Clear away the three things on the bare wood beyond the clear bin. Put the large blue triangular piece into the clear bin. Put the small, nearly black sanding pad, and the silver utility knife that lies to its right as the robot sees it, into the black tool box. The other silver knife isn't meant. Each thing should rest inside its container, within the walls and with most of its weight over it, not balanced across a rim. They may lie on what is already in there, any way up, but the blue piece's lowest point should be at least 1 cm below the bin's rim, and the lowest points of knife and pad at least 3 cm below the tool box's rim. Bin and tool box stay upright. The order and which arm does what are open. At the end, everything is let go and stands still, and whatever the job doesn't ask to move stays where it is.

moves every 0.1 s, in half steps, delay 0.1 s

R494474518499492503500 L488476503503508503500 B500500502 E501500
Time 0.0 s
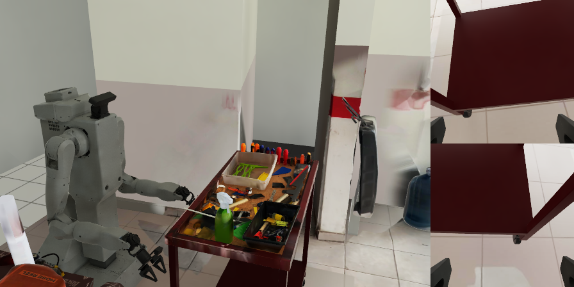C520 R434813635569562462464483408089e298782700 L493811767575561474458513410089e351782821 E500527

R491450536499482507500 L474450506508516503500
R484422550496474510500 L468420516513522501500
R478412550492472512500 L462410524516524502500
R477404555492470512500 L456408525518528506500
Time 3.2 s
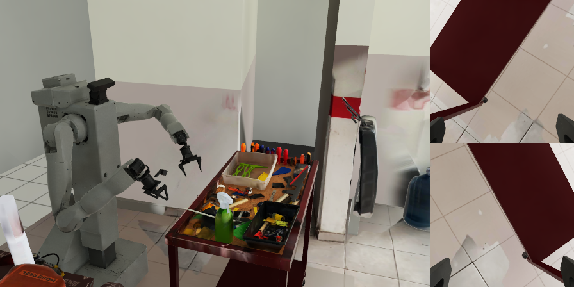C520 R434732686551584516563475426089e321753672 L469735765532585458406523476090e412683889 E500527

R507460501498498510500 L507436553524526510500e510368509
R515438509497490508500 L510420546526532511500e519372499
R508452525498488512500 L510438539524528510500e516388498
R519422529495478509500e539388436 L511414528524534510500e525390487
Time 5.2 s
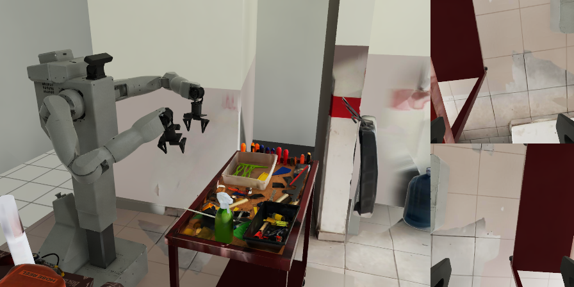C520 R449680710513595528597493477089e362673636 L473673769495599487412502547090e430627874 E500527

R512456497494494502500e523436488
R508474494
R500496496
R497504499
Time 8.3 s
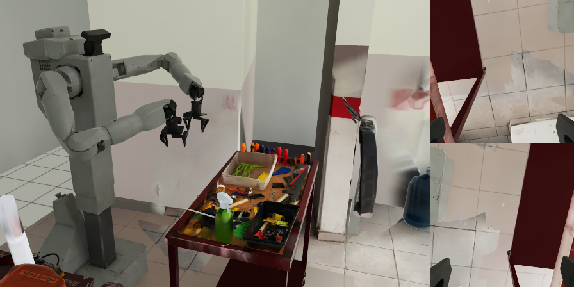C520 R451673710510596526598494481089e358648638 L472672769494599487412501547090e431595873 E500527

R498506501 L501508502e503464492
R501506502 L498508501e503464492
R499508503 L498508501e503466492
R499508503 L498506501
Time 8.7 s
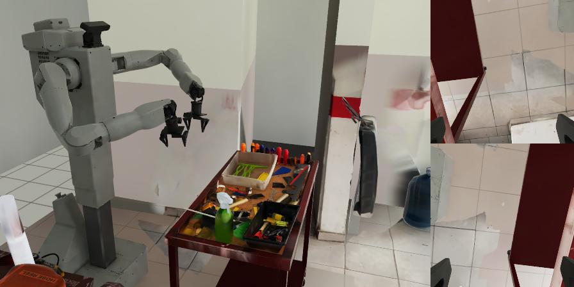C520 R451672710511596525598494481089e356643639 L472672769494599487412501547090e432590872 E500527

R498506501 L500506500
R502510499 L502510499
R502514499 L502514499
R500512500 L500510500
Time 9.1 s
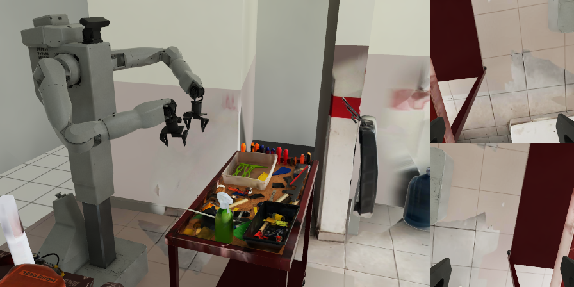C520 R451672710511596526598494481089e355641640 L472672769494599487412501547090e432587871 E500527

R500506500 L500504500
hold
hold
hold
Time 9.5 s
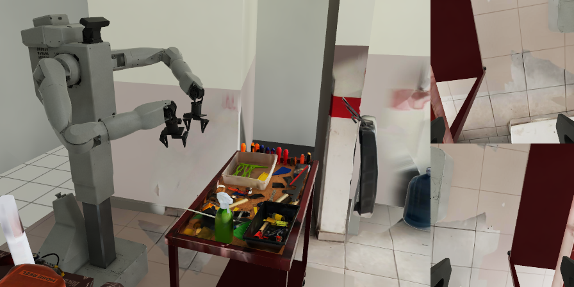C520 R451674710510596526598494481089e354641640 L472673769494599487412501547090e432588871 E500530

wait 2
E500657
E500657
E500610
E500536
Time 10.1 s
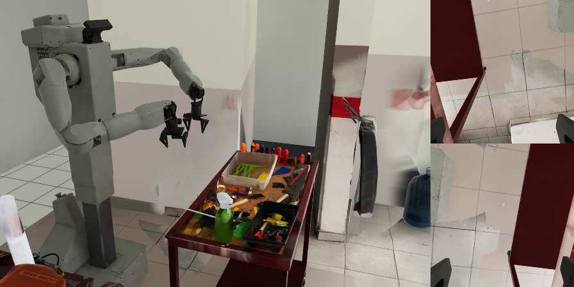C520 R451674710511596526598494481089e354641640 L472673769494599487412501547090e432588871 E500552

hold
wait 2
B505500500
B510500501
B515500501
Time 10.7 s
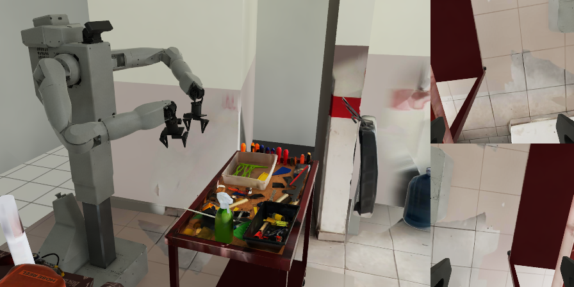C520 R451674710511596526598494481089e355641640 L472673769494599487412501547090e433588871 E500558

B519500501
B520500501
B520500501
B520500501
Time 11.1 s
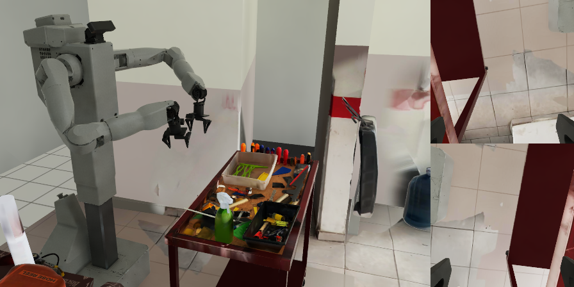C520 R455674708510596526598494481089e358641639 L476674768494599487412501547090e436588869 E500558

B520500501
B520500501
B521500501
B521500501
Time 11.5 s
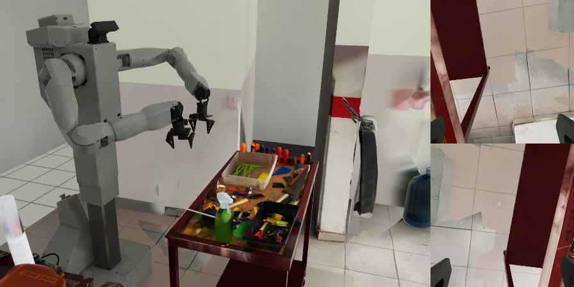C520 R459674707510596526598494481089e363641637 L481674766494599487412501547090e440588868 E500558

B521500501
B521500501
B520500501
B520500501
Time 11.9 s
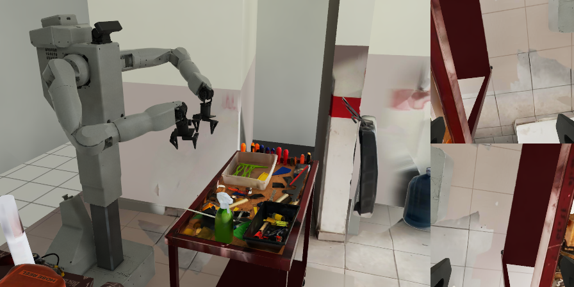C520 R464674705510596526598494482089e368641635 L486674764494599487411501547090e445588866 E500558

B520500501
B520500501
B520500501
B521500501
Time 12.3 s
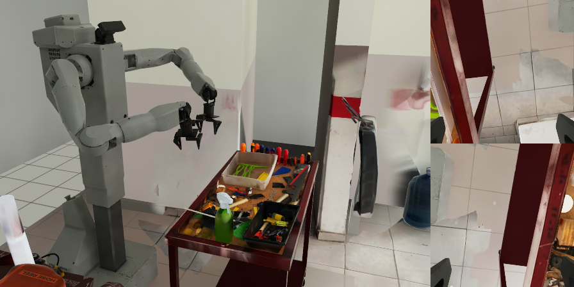C520 R469674703510596526598494482089e373641633 L490674763494599487411501546090e450588864 E500558

B521500501
B521500501
B521500501
B520500501
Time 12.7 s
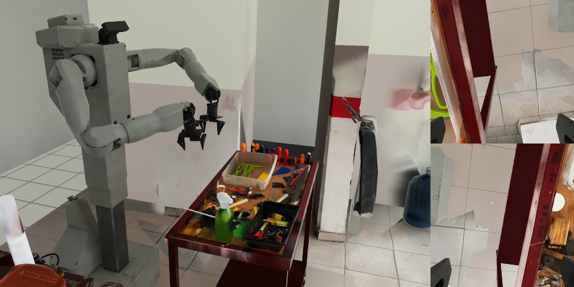C520 R474674701510596526598494482089e378641631 L495674761494599487411501546090e454588862 E500558

B520500501
B520500501
B520500501
B520500502
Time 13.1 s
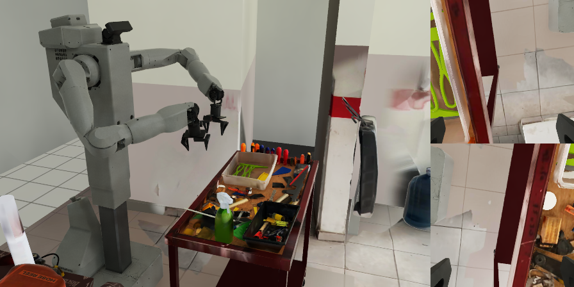C520 R479674700510596526598494482089e383641629 L500674759494599487411501546090e459588860 E500558

B520500501
B520500501
B521500501
B521500501
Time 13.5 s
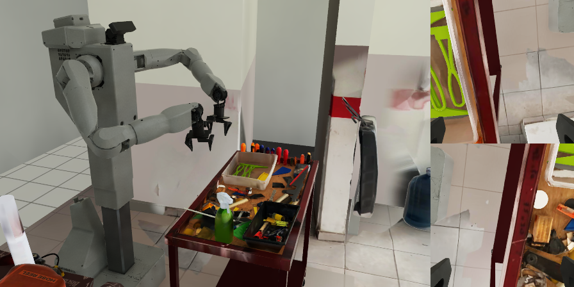C520 R483674698510596526598494482089e388641627 L504674757495599487411501546090e463588859 E500558

B521500501
B521500501
B520500502
B520501501
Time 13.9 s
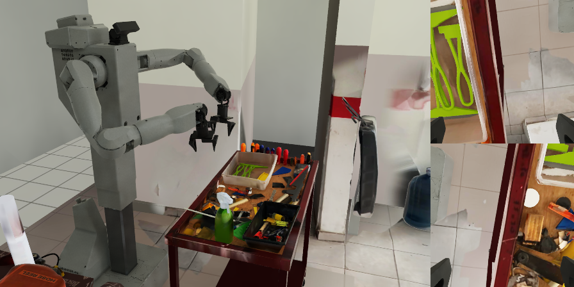C520 R488674696510596526598494482089e393641625 L509674756495599487411501546090e468588857 E500558

B520501501
B520501501
B520501501
B521501501
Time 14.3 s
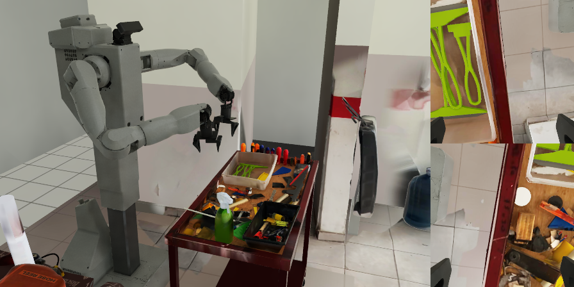C520 R493674695510596526598494483089e397641623 L514674754495599487411501546090e472588855 E500558

B521501501
B521501501
B521501501
B520501501
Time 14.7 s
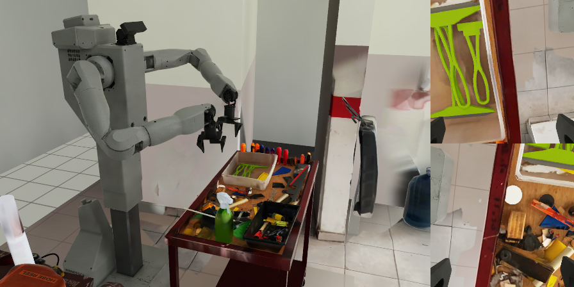C520 R498674693510596526598494483089e402641621 L518674752495599487411501545090e477588853 E500558

B520501501
B520501501
B520501502
B520501502
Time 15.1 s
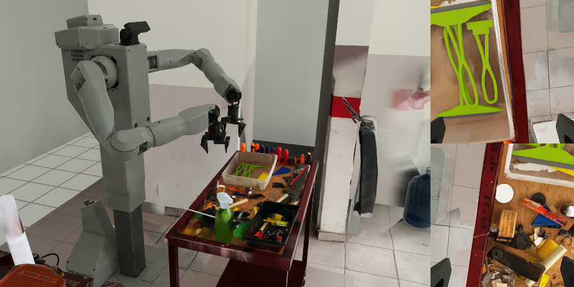C520 R502674691510596526598494483089e407641619 L523674751495599487411501545090e481588851 E500558

B520501501
B520501501
B521501501
B521501501
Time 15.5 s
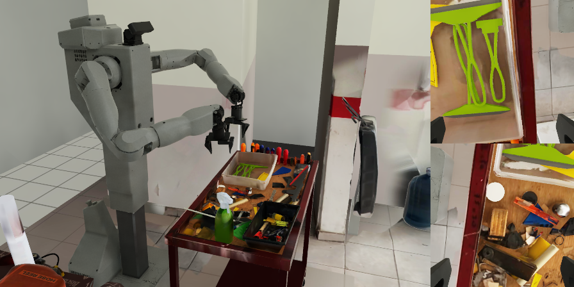C520 R507674689510596526598494483089e412641618 L528674749495599487411501545090e485588850 E500558

B521502501
B521502501
B520502501
B520501501
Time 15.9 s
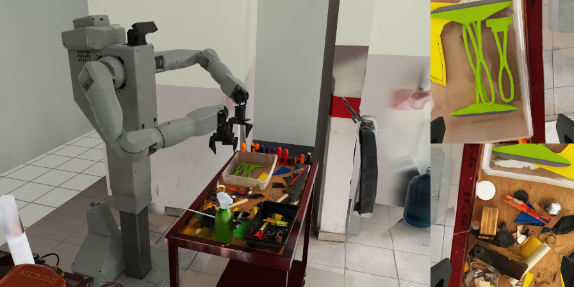C520 R512674688510596526598494483089e417641616 L532674747495599487411501545090e490588848 E500558

B520501501
B520501501
B521501501
B521501501
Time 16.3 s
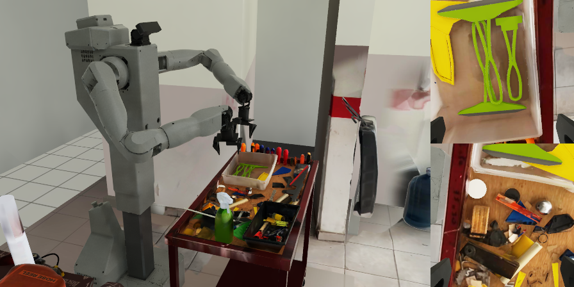C520 R517674686510596526598494484089e422641614 L537674746495599487411501545090e495588846 E500558

B521501501
B521501501
B520502501
B520502501
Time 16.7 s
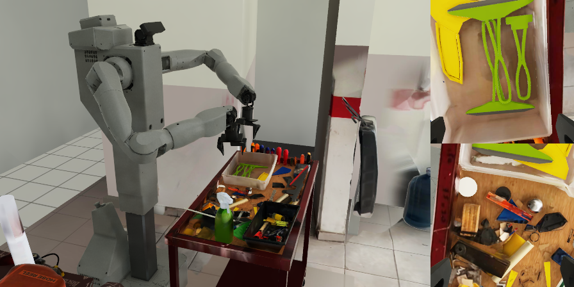C520 R522674684510596526598494484089e427641612 L542674744495599487411501545090e499588845 E500558

B520502501
B520501502
B520501502
B520501501
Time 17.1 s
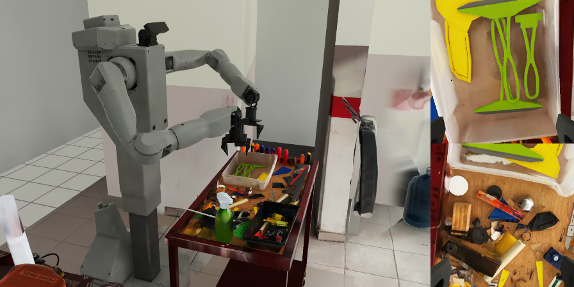C520 R527674683510596526599494484089e432641610 L547674743495599487410501544090e504588843 E500558

B521501501
B521501501
B521501501
B521501501
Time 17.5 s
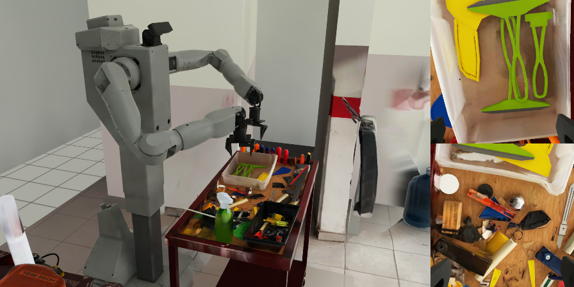C520 R531674681510596526599494484089e437641609 L551674741495599487410501544090e508588841 E500558

B520501501
B520502501
B520502501
B520502501
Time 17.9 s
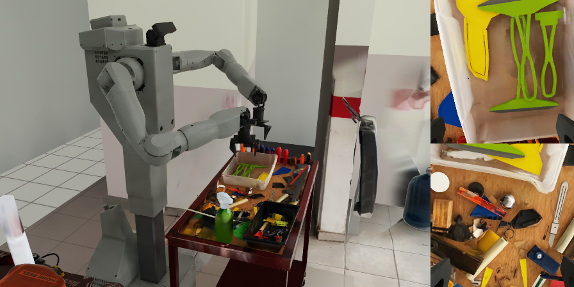C520 R536674680510596526599494484089e442641607 L556674739495599487410501544090e513588840 E500558

B520501501
B521501501
B521501501
B521501501
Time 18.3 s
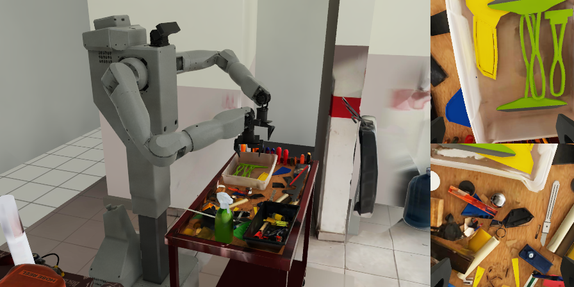C520 R541674678510596526599494484089e447641605 L561674738495599487410501544090e517588838 E500558

B521501501
B520501501
B520501501
B520501501
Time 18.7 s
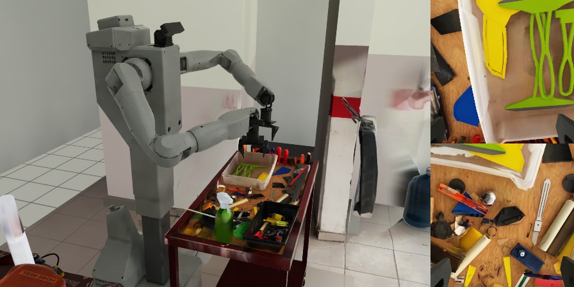C520 R546674676510596526599494485089e452641603 L565674736495599487410501544090e522588836 E500558

B520502501
B521502501
B521502502
B521501502
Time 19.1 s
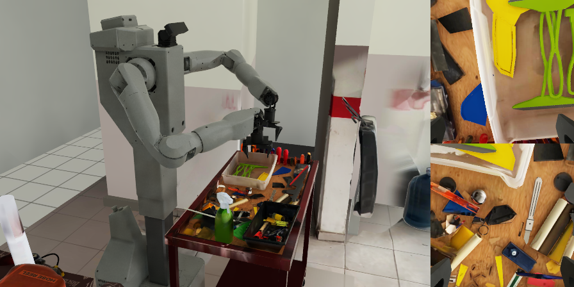C520 R551674675510596526599494485089e457641601 L570674735495599487410501544090e526588835 E500558

B520501501
B520501501
B520501501
B520501501
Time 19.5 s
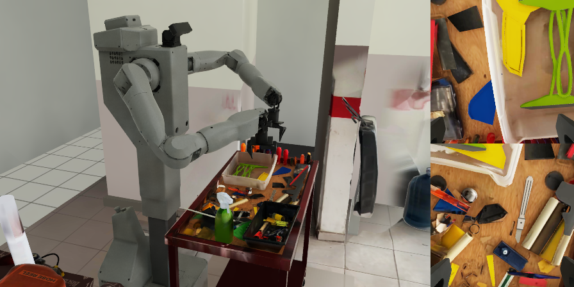C520 R556674673509596526599494485089e462641600 L575674733495599487410501543090e531588833 E500558

B521501501
B521501501
B521501501
B521502501
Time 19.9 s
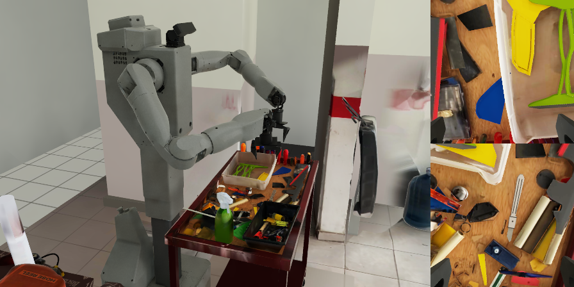C520 R560674672509596526599494485089e467641598 L580674732495599487410501543090e536588832 E500558

B520502501
B520502501
B520501501
B520501501
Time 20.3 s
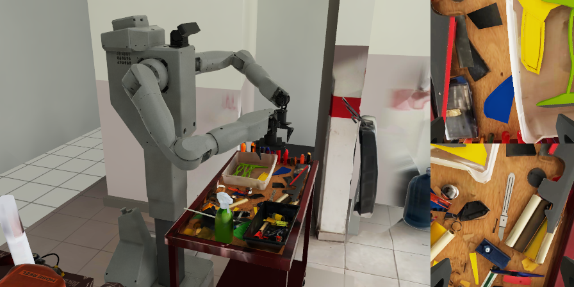C520 R565674670509596526599494485089e472641596 L584674730495599487410501543090e540588830 E500558

B520501501
B521501501
B521501501
B521501501
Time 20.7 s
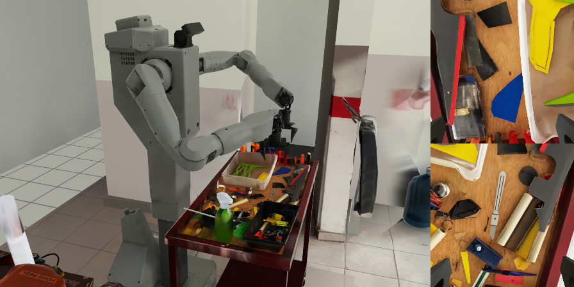C520 R570674669509596526599494485089e477641595 L589674729495599487410501543090e545588828 E500558

B521501501
B515501501
B510502501
B506502501
